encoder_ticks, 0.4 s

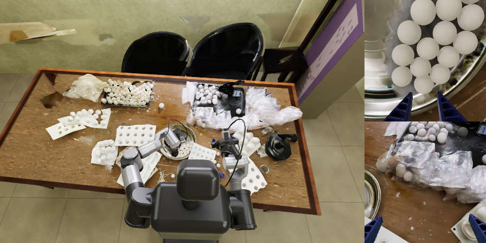R joints -11 -7 -6 -139 -14 86 -93, 442 -212 232, 82 13 -56, 17 -99 2, 103. L joints -63 37 -62 -79 64 83 89, 392 122 46, 0 -1 -100, -81 -58 0, 30. Camera -90 9 1426, 48 3 -88, 1 -100 -2
1924,1967,1985,466,1893,3030,986,103,1327,2467,1344,1145,2778,2987,3063,30

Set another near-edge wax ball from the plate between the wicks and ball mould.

1924,1967,1985,466,1893,3030,986,103,1334,2457,1337,1162,2770,2976,3067,30
